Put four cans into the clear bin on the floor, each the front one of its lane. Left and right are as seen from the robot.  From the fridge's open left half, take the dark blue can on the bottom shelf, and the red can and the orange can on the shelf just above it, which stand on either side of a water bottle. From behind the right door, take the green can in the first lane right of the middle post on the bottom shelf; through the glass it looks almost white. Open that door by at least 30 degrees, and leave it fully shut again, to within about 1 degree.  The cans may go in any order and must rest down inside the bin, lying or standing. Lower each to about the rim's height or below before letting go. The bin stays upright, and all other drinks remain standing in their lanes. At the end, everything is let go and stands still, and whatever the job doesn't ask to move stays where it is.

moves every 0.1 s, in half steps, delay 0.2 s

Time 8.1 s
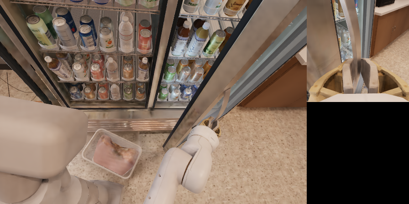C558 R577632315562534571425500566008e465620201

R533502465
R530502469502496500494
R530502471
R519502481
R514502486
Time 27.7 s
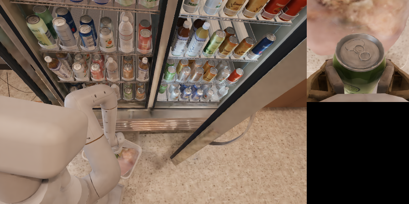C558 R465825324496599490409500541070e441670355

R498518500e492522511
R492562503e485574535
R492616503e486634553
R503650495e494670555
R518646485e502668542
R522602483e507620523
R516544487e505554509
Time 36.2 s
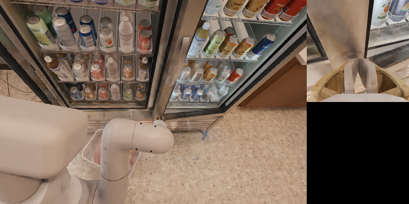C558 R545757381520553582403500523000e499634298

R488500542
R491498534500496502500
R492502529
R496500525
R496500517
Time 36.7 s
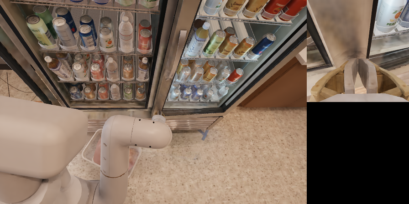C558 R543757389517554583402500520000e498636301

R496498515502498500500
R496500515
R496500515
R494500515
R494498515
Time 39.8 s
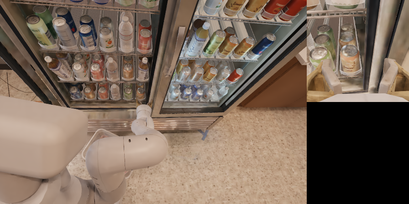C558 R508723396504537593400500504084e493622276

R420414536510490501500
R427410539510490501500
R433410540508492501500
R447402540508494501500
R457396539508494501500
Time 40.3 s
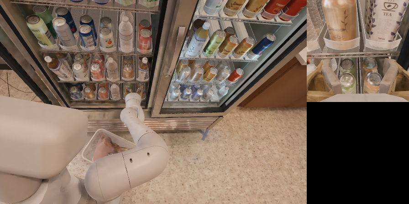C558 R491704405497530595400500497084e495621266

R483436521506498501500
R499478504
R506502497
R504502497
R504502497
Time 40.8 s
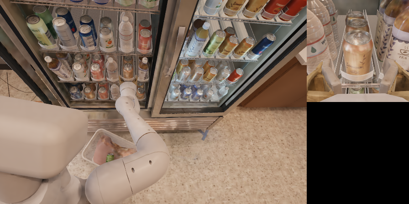C558 R484688411494526596400500494084e495621264

R504502497
R506502497
R506502497
R504502497
R504502497
R504502497
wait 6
R496506527
R494514553
R487520563
R492518554
R494512543
R494508525
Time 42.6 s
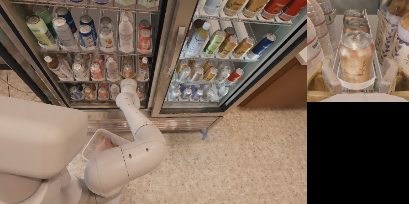C558 R484690419494526596400500494084e493621272

R493508521
R495506523
R495508523
R495508519
R494506517
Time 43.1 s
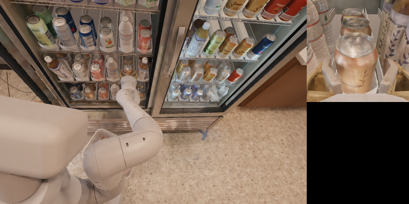C558 R483692426495526596400500494084e490622280

R496504515
R496504513
R494506513
R496506513
R495504509
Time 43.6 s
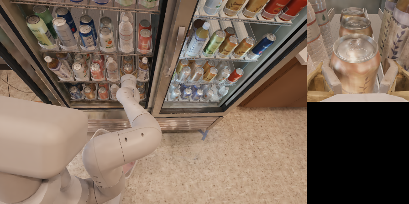C558 R483693429495526596400500494084e489622283

R497502505
hold
R498500502
R498500502
hold
hold
R496502503
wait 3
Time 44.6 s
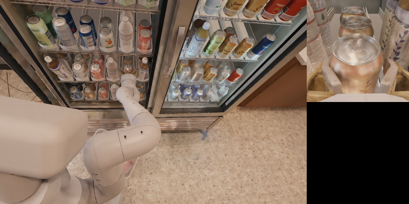C558 R483694430494526596400500494084e489622284

hold
R500498500500500500460
R500498500500500500460
R500498500500500500460
R502496500500500500460
R501472496500500502460
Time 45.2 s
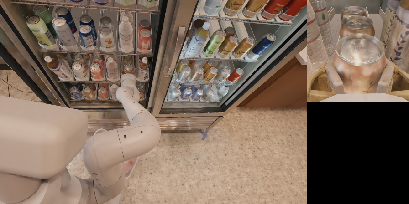C558 R483694430494526596400500494070e489622284

R501446494500500502460
R501422494
R503414493
R501434467
R501452441
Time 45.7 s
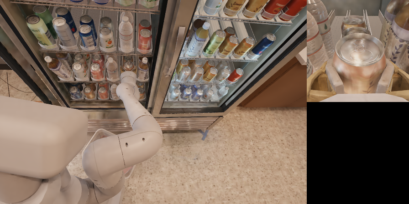C558 R483684429494528596400500494070e491621277

R504474457
R507482454
R505492439
R508488446
R508486446
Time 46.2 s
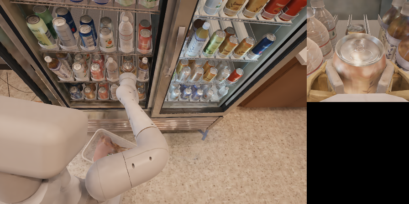C558 R483680418494527596400499494070e495621266

R503490441
R508488446
R508488456
R505490463
R505490467
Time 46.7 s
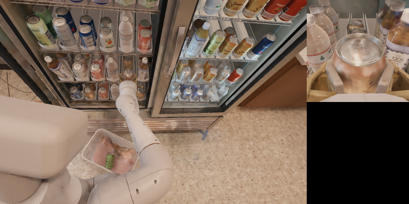C558 R484680404494527596400499494070e499622251

R504490473
R505490477
R505490481
R504490485
R502490490
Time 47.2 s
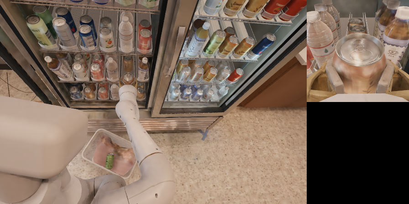C558 R485679398494527596400499494070e500623244

R502486488
R502482486
R502482490
R501484496
R500488498
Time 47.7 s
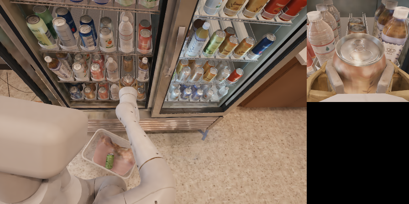C558 R485678395494527596400499494070e499623241

R500488500
R500488500
R500492500
R502494500
R502494500
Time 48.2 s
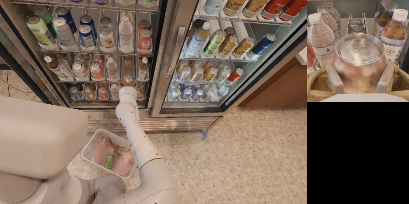C558 R485677395494526596400499494070e499623241

R502494500
R500494500
R500494500
R500494500
R500494500
R500496500
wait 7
R500506502e499498504
R503526508495502497490e495494519
R506560515487504496490e488490542
R509594521481506497490e483486565
R514622524477510495490e480488586
R519652521471510494490e481492606
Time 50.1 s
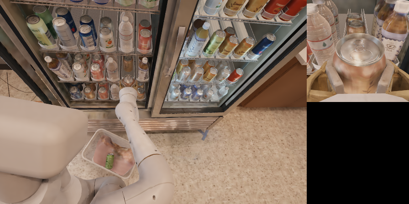C558 R486684397496531595400501496070e498622247

R522680515467512495490e484502622
R531704504463514497490e492516635
R530728485461514498490e501534643
R533744465460516500490e512554648
R531756439456516503490e524574646
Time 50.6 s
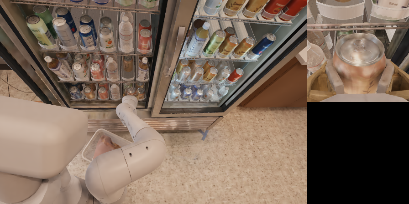C558 R491726401507554584400505505070e495623274

R526760415454516505490e533594641
R520760392455518509490e546614631
R511752369457518510490e554630615
R498740351457518512490e561644598
R484722339460518514490e564652577
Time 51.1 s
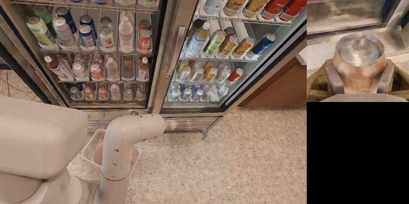C558 R498794379515582555402506519070e503648309

R473700332462520514490e565656557
R461676330464518515490e562654537
R452650337468518517490e556646520
R449624350472516514490e550634507
R448598368475514512490e540618498
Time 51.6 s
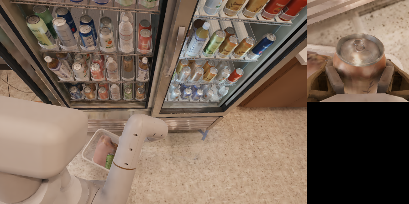C558 R492837344512595527405503531070e516680324

R451574390479512511490e531598493
R461552417485510510490e523572491
R476530447491506505490e515544492
R488512473e507520495
R494504489
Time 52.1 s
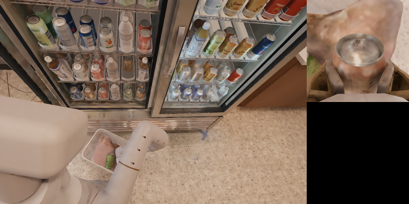C558 R482857318506599510409501541070e524704324

R497502492
R497502492
R497502490
R497502490
R497502492
R497502492
R497502492
R497500494
hold
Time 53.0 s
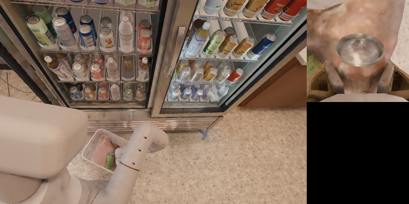C558 R481857317505599509409501541070e524706323

hold
hold
hold
R500500500500500500515
R500498500500500500515
R500460500500500500513
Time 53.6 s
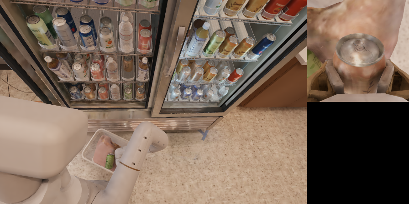C558 R481857317505599509409501541070e524705323

R502420502
R505440507
R503478508
hold
hold
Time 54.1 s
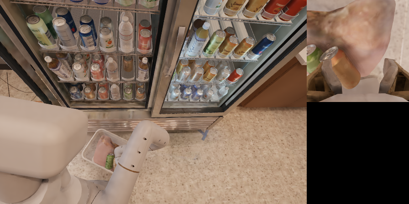C558 R481847317505599509409501541083e523695321

hold
R494488527506500501500e503488493
R474450599523496505500e505460477
R454384695545488505500e503422453
R438304766563484503500e499386427
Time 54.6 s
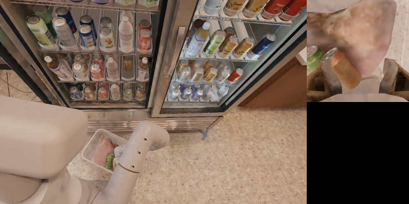C558 R479844324503599515408497540084e524691318

R461356676542490500500e497422450
R456304678548490499500e491412437
R435194718570480492500e478378404
R452256665554488494500e481406426
R446230623553488490500e472408417
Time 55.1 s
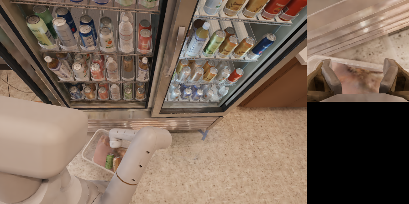C558 R464792379499580561403483520084e522669304

R422144615566482482500e454388392
R437222582553486488500e461414417
R436254534545488487500e458430421
R419224514548486481500e448426411
R435286510536492487500e458444433
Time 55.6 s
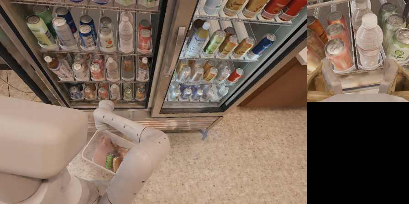C558 R450727400496548588401490501084e513646283

R450358491525494490500e467462454
R460394490519496491500e474472463
R473426492513496494500e482482476
R496484499
hold
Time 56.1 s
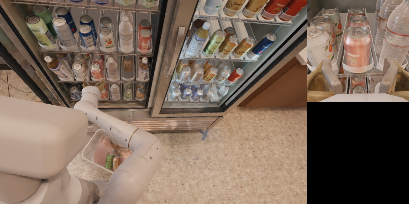C558 R436687399494526596400500493084e505637271

hold
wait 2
R498508527
R497514551
R493522564
R493520564
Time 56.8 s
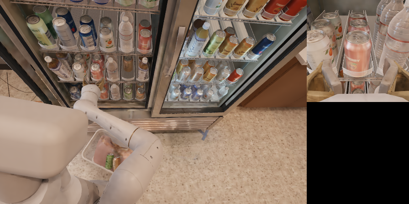C558 R436688404494525597400501493084e506638275

R492520558
R495516549
R496514539
R497508523
R497508519
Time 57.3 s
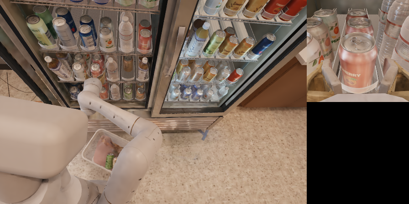C558 R435692418494526596400500493084e508645289

R499506520
R497508521
R498506516
R498504514
R500504512
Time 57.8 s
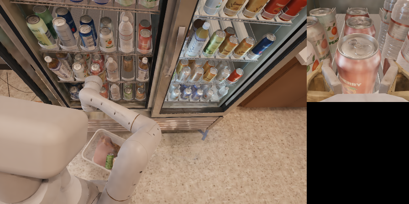C558 R434693422494526596400500493084e508647294

R498504510
R498504510
R498504510
R499504506
R499502504
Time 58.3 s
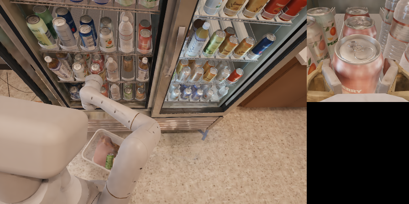C558 R434694425494526596400500494084e508648297

hold
hold
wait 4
R500500500500500500460
R500498498500500500460
R500498498500502500460
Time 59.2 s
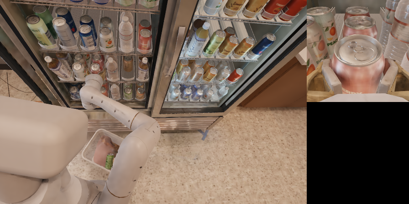C558 R434694425494526596400500493071e508648297

R502498500500502500460
R499470496500500500460
R501442494
R501418490
R502412486
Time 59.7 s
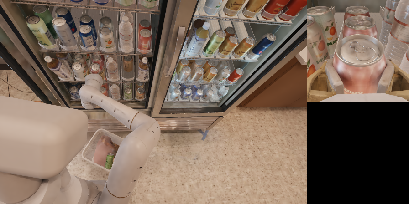C558 R434692425494527596400500494071e507647296

R502438461
R505460437
R504480445
R506484445
R505490437
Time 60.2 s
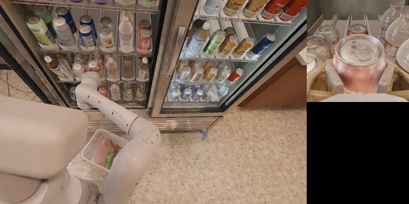C558 R435680415494527596400500494071e505639282

R505488441
R505490451
R504492459
R503490465
R502490471
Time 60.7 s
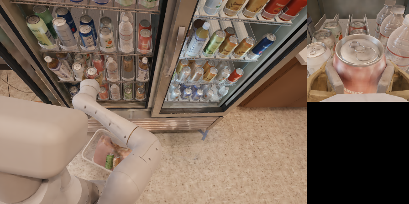C558 R436680403494527596400500494071e503635270

R500492476
R501492480
R500492484
R500492488
R500488488
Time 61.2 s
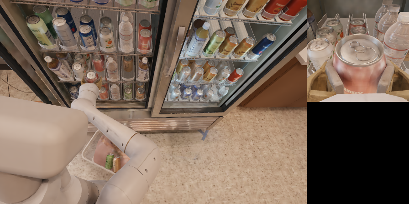C558 R436679397494526596400500494071e501632261

R500482486
R501484490
R499490496
R500494498
R498494498
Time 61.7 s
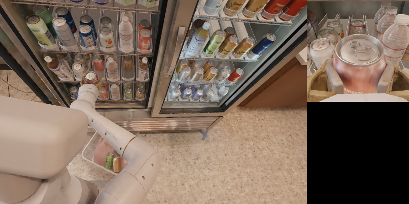C558 R437678395494526596400500494071e499630258

R498492498
R498492498
R498492498
R498492498
R498492500
R500494500
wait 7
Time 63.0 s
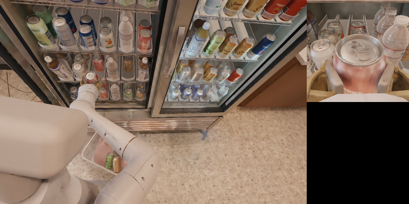C558 R437677394494526596400500494071e500631258

hold
R505526503493500505490e508506513
R514594512478502515490e529522546
R525694517455506527490e553546595
R519790503432510534490e564572642
R502856469416512535490e558596675
R491730469446504518490e531566617
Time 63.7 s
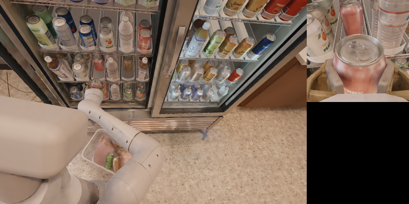C558 R441711396492551586402481502071e506638273

R482746432442504515490e518576625
R478814376417514516490e504606663
R482750391434506508490e501588629
R483712371439504501490e483588620
R492734323424512495490e466604637
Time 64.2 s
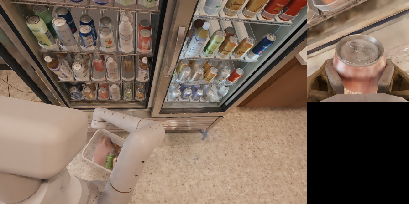C558 R438780376487589543407474525071e512659306

R496680351443504494490e473584603
R505626370456502490490e467570580
R514614364454506489490e464568574
R513600373460502488490e467564566
R508540448485500494490e484526529
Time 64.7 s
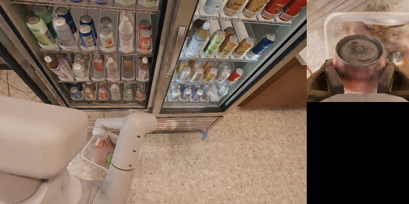C558 R439820341494600497409496541071e507676328

R504510483
R503504491
R501502492
R501502492
R501502492
R501502492
R501502492
R501502494
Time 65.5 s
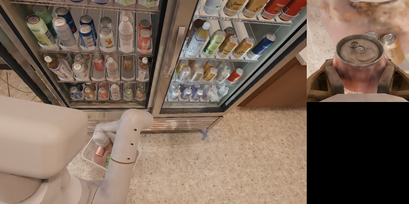C558 R440825335496600491409500541071e503682334

R501502496
hold
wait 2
R498518502e498516510
R495564507498500502490e493558531
R491618509e483604551
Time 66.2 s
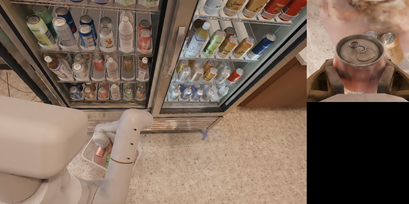C558 R440826335497599491409501541071e503685335

R498650498e476632558
R504646485e475628548
R508602483e482590529
R504546489e492542511
R502510498
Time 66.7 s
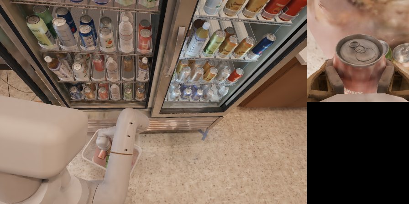C558 R440856335495599490409500541071e499707345

hold
hold
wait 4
R500498502502500498515
R500498502502500498515
R489454510512494498513
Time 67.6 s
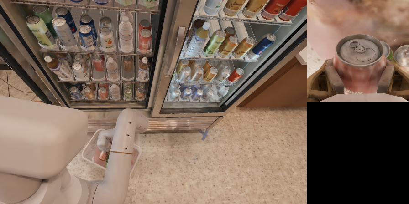C558 R440858334496599490409501541071e498709346

R483414521524490496500
R471394537528488496500
R464400542528488496500
R453404551530488498500
R449408552530488498500
